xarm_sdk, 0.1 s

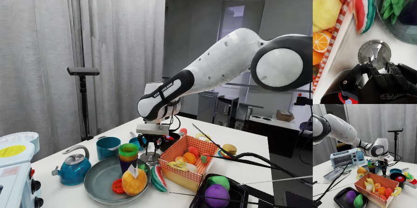R 733 -133 34, 0 1 -100, 86 50 1, 37. Camera 341 437 472, 53 -81 -26, -83 -56 5
arm.set_servo_cartesian([733.2, -133.1, 33.9, 179.7, -0.2, 120.2])
arm.set_gripper_position(361)

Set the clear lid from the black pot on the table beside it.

arm.set_servo_cartesian([726.6, -127.3, 91.8, 180.3, -0.1, 120.2])
arm.set_gripper_position(358)
